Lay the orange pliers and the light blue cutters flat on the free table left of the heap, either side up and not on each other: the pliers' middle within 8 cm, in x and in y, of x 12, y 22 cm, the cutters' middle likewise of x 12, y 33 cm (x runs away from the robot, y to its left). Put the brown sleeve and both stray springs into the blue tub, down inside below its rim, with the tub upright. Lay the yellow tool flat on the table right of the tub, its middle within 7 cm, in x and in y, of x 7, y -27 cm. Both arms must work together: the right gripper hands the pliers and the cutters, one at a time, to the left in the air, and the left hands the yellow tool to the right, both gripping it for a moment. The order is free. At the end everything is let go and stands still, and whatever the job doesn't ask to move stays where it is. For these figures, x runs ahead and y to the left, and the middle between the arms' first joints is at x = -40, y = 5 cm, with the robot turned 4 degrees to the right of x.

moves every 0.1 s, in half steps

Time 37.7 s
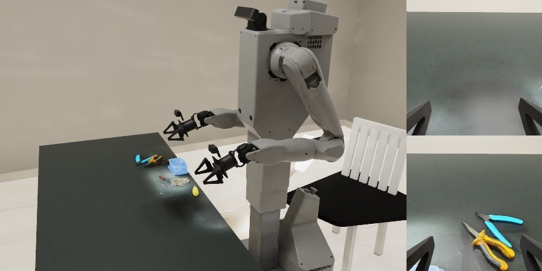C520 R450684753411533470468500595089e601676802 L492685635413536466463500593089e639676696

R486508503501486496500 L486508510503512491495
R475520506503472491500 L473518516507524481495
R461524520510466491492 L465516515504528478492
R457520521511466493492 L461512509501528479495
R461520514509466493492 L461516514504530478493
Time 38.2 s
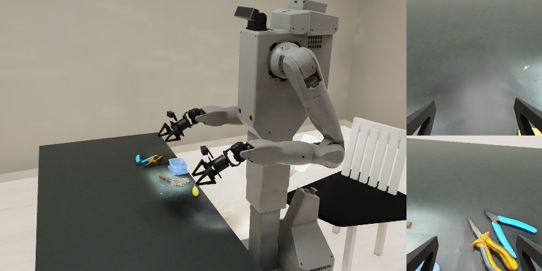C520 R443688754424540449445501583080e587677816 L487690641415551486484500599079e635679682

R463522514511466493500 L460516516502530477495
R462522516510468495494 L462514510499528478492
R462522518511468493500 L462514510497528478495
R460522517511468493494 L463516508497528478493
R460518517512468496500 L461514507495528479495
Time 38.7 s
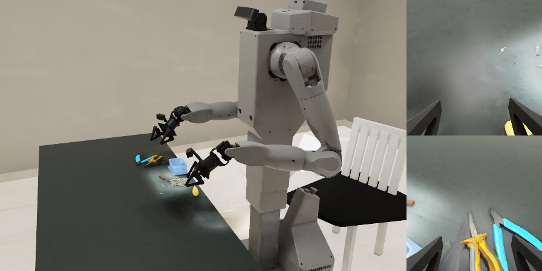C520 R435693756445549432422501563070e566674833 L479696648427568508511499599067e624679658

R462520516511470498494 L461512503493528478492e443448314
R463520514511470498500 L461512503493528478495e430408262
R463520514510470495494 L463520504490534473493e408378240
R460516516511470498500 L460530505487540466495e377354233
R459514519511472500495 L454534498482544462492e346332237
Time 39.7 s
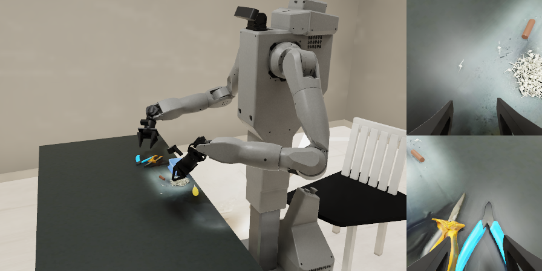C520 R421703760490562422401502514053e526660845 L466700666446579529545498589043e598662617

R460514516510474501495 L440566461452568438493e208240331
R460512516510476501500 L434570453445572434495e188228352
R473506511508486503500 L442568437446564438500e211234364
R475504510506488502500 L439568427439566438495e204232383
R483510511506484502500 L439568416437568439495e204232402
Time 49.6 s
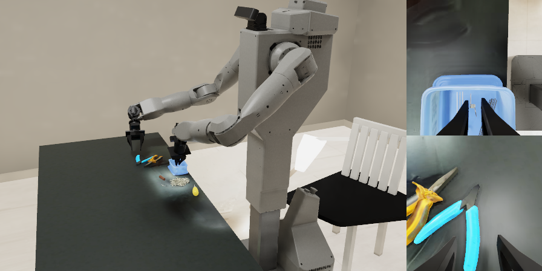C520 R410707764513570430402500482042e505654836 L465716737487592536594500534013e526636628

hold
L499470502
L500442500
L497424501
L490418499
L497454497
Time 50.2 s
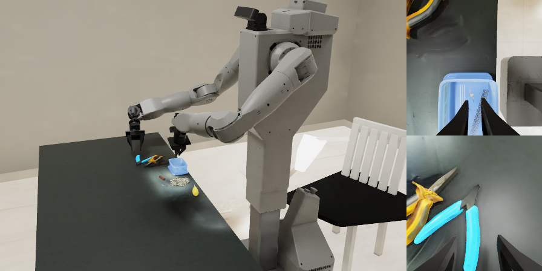C520 R410707764513570430402500482042e505654836 L465702738487592537594499534013e525632626

L499484497
hold
L503506497
L501504498
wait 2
L495506473496494499500
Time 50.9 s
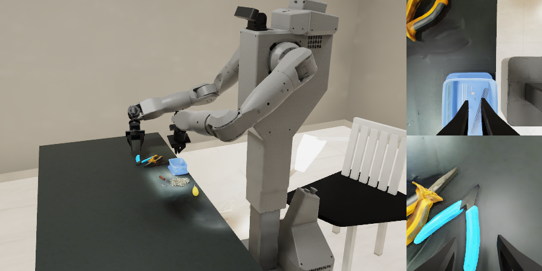C520 R410707764513570430402500482042e505654836 L465701737487592536594499535013e525630624

L487510448494490498500
L480508431494488498500
L471500426494486500500
L474498429494486500506
L476498432494486500506
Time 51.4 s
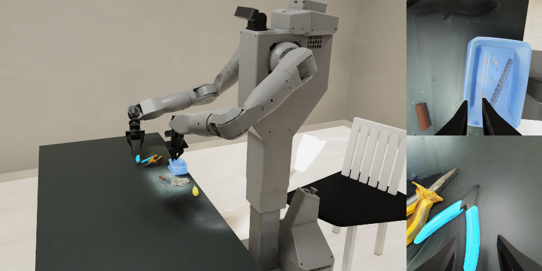C520 R410707764513570430402500482042e505654836 L461704722486594530589499545016e527626618

L479500433494486498506
L480502431495488496500
L476500430494488498500
L477502432494486498500
L479504433494486498505
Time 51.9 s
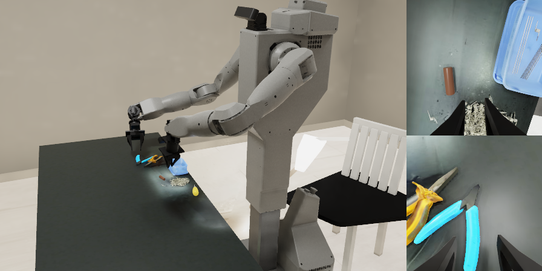C520 R410707764513570430402500482042e505654836 L457706706485596524584499555020e530621612

L479508433494488498505
L485504459496492499500
L489508466496492499500
L489510466497494497500
L488510468499494497500
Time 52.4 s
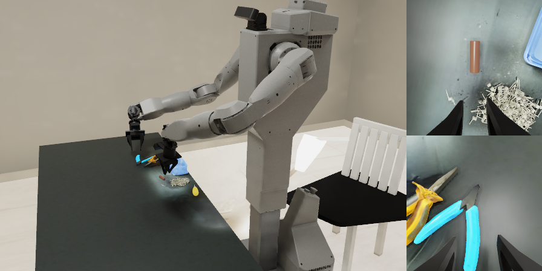C520 R410707764513570430402500482042e505654836 L454709695486597519579499561023e531619610

L488504479
L493504483500496500505
L493506485498496499505
L493508485
L492506487
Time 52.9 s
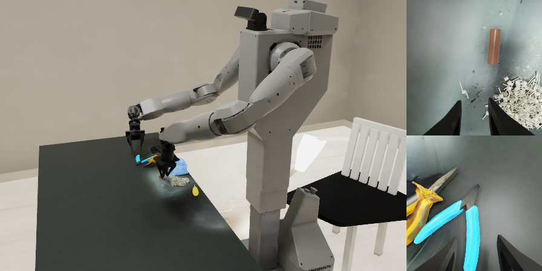C520 R410707764513570430402500482042e505654836 L452711690486598517577500563027e532618609

L495506490500498500500
L496506488e507510498
L494506487500496500500
L499508491
L499504496
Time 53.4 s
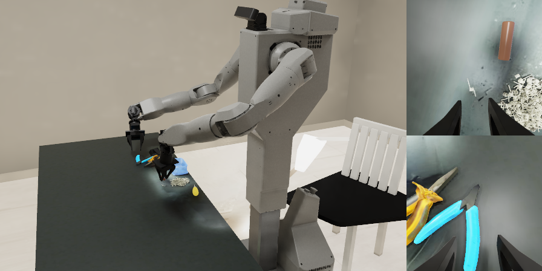C520 R410707764513570430402500482042e505654836 L451712687486598516576500565027e533620609

hold
hold
L497496501
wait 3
L499506502
L499512504500498500500
L497514503500496500500
L501518504501496498500
L500518506501496498500
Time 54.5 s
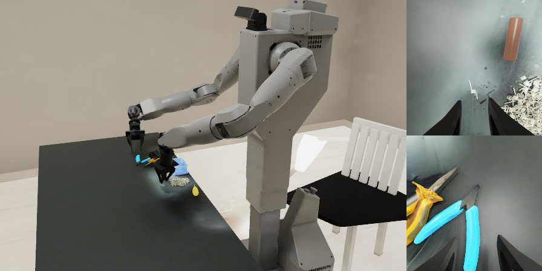C520 R410707764513570430402500482042e505654836 L451715686486598516574500567027e533622609

L496516505500496500500
L496514505499496502500
L499514504
L501516504
L501516504
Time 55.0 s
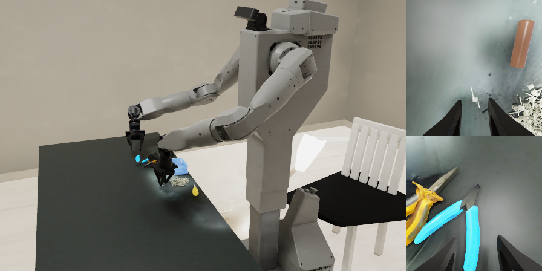C520 R410707764513570430402500482042e505654836 L450718686485598515573500569027e533624611

L499516504
L501516504
L501518503e508520507
L501518503e508522507
L508526501
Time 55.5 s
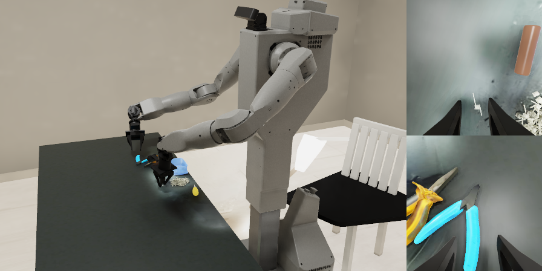C520 R410707764513570430402500482042e505654836 L449720687485598516572500569027e534627612

L500500500
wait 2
L503504499
L500506500500500500492
L500508500500500500492
L502508501500500500481
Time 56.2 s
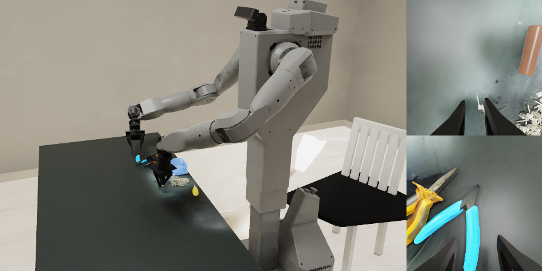C520 R410707764513570430402500482042e505654836 L449720686485598515572501569019e534627612

L505508504500500500486
L510508508
L512508508
L512508508
L512508508
L512480508503500497496
L510450508
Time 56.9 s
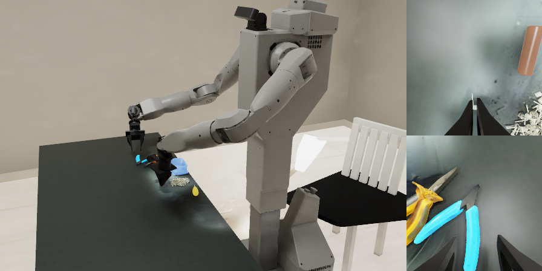C520 R410707764513570430402500482042e505654836 L451719688486598516572499569004e533625612

L501426503
L479406488496500505496
L471428487497500508496
L477462494498500506496
L496494499
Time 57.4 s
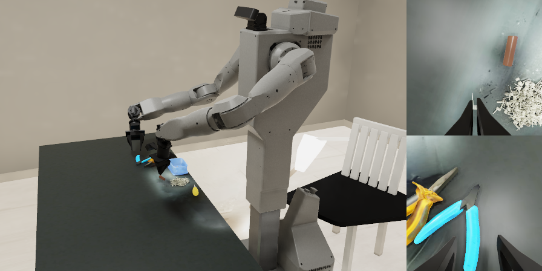C520 R410707764513570430402500482042e505654836 L448706687484598516572500569004e530613608

L506506500
L503500499
L496494499
L497496501
L496496499
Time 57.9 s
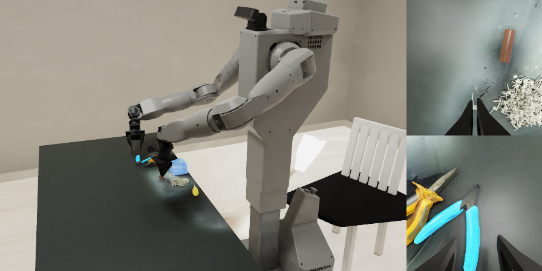C520 R410707764513570430402500482042e505654836 L450708687486598515573500569004e530614608

hold
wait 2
L508496526501506503496
L516494550505512504496
L523492568507516505496
L522494574507518505496e496526518
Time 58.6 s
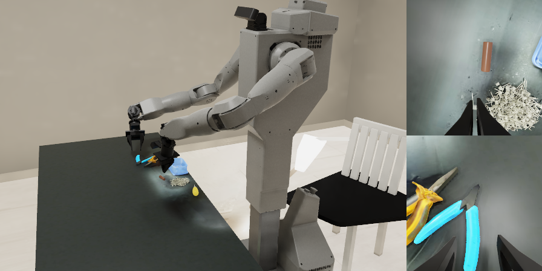C520 R410707764513570430402500482042e505654836 L452705695484597519577501563004e529615609

L524494575505518504496e495530520
L529500572506516502496
L534502572506516500496
L525496573506518502496
R505516487 L521494571508518503496
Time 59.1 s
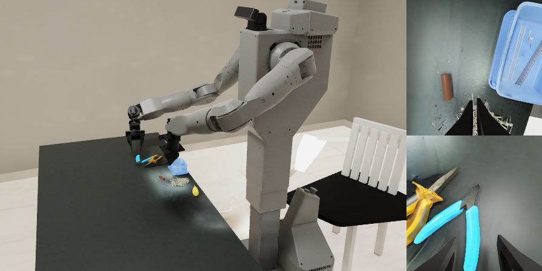C520 R410708764513570430402500482042e505655835 L458704712484595526585500552004e526619614

R509534474500504500500 L522494574508516503496e489524526
R512542472 L523492572506516502497e493528525
R514544479 L526496571506516502497
R506536494 L533506573506518500496
R500524500 L529506572508518501496
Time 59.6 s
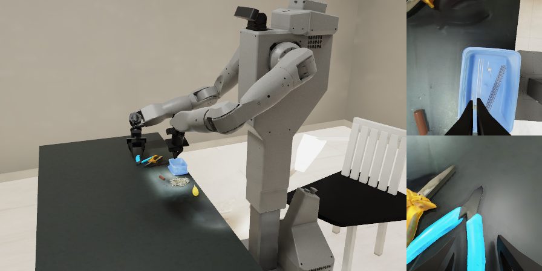C520 R412716759512570430401500483042e506658832 L463702728486593533592500540004e523623620

R499516502 L519528554506512502496
R499516502 L512550536504508501496e505546527
R499516502 L509564516e515554522
R501516498 L513568507
R501510498501502498460 L508550501
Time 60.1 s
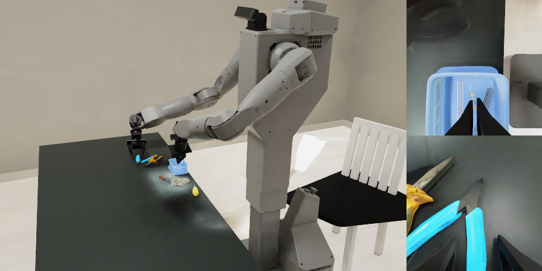C520 R411719759512570430401500483034e506658831 L466714735487593535594499535004e524631625

R501508498501502498460 L500530500
R498506499500502500474 L498510506500500500514e512524508
R500506500502502501480 L498502506500500500509e511520506
R500506500502502501480 L505506504501500498507
R499504502500502500480 L511512500
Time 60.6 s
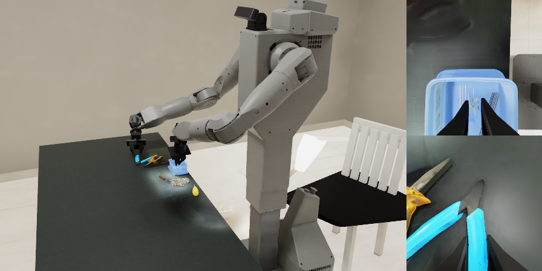C520 R411719759511570429401500484021e506658830 L465716735486593535594501535012e525633627

R501506503 L504504501
R502504501
R500504500
R500504500
R502474501 L500472500
R502446501 L500442500
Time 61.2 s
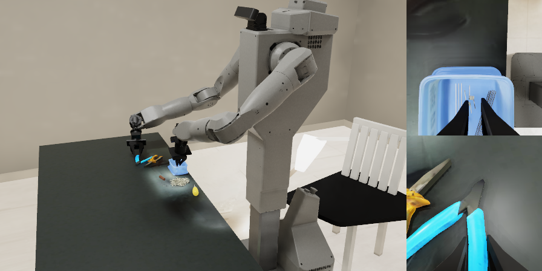C520 R412718758511570430401500485021e506658831 L466715735488593535594499535012e525633626

R502424501 L499424502
R494410504 L491418497e500478481
R490436503 L493452495e502490488
R496468501 L501486496
R500490500 L506508496
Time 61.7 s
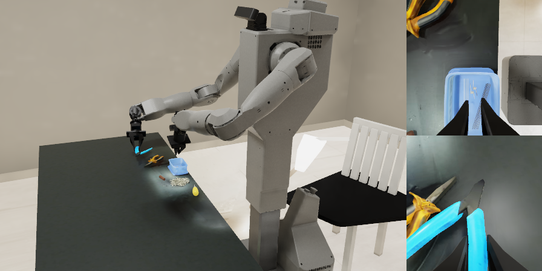C520 R411707760510571430401500485021e506656836 L465701736487592536594500535012e525629623

R501490496 L504506499
R499492497
R500494500
R500496500
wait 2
R511492476500496500490 L495494473506504502500
R521486452500492500490 L489490447511506504500
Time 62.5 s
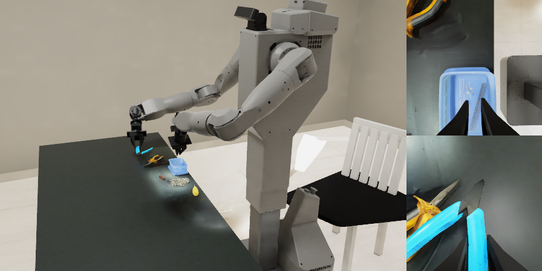C520 R413706758512570430401501483021e506656835 L466702735489591539595498532012e526629621

R529484438499490502490 L481488423513506507505
R531486432499490502490 L473486416511504506505
R528486434499490502490 L476482425513506507506e547492451
R527488435500490500490 L477484428513506507500e552506457
R527488435500490500490 L488494434514504503505
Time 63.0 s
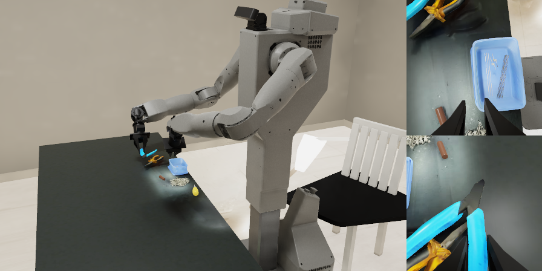C520 R420703744518570431403501476021e506658831 L460696719485586549597502526019e534624610

R526488435499492502490 L497504431511506500500
R527492435499492502490 L488494432512506502505e547510470
R527496435499490502490 L481486434511506504500e547518476
R528496434499490502490 L482490438513502505505
R526494433500492500490 L501508439511506498500
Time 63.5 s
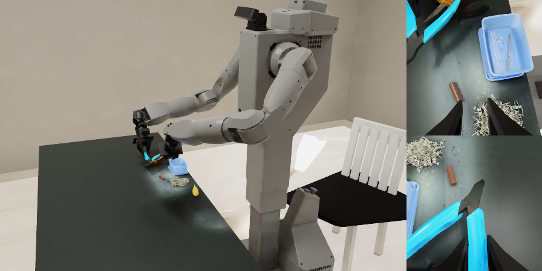C520 R428703728523571433405501468021e505661825 L457694704487579559598501520025e544624602

R526492433500492500490 L494500440511506500505
R526494433499490502490 L486492440510504501500e528506487
R528494434499490502490 L485490441511504504500e527510489
R528494434499490502490 L484494443511504504500
R528492434497490501490 L497510444509506499505
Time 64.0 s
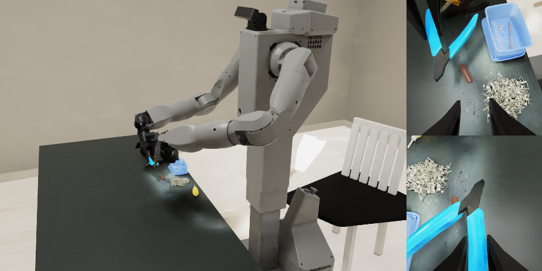C520 R436702711529571435408501460021e504664816 L455693689490572568599501513030e550625599

R526492433497492501490 L491506448511506500505
R524494439500492500490 L489504454511504500505
R521496448500492500490 L491506461508502501500
R515494459499494502490 L492502469506502500500
R504498476 L496500482
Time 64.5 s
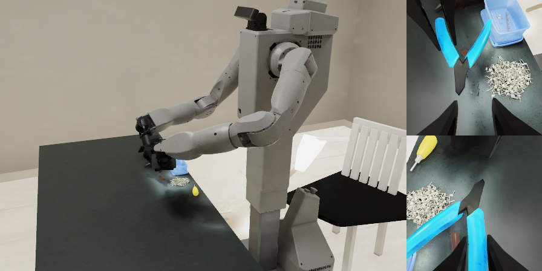C520 R442701699533570436411500454021e502665808 L454695680493568573600500509034e552625598

R504500482 L497500486504502501500
R506500483500498500490 L496500488
R505500480 L497502486504500499500
R506498479500496500490 L497502486
R504498482 L497500490504502501500
